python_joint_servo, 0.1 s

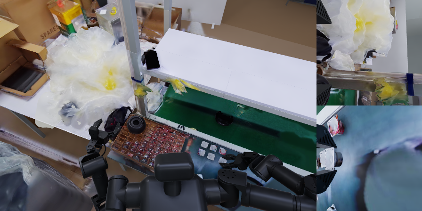R joints -56 -119 94 -131 130 -12 -25, 242 -369 54, 33 47 -82, -79 62 4, 44. L joints 3 14 34 -144 7 62 -43, 485 337 250, 93 -26 -26, -28 -96 -3, 108. Camera -156 47 1299, 57 -1 -82, -5 -100 -2
right.servo_j([-0.971, -2.083, 1.638, -2.292, 2.262, -0.217, -0.443])
right.gripper.move(0.044)
left.servo_j([0.045, 0.249, 0.586, -2.506, 0.131, 1.087, -0.754])
left.gripper.move(0.108)

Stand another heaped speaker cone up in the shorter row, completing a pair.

right.servo_j([-0.978, -1.986, 1.709, -2.120, 2.388, 0.013, -0.530])
right.gripper.move(0.033)
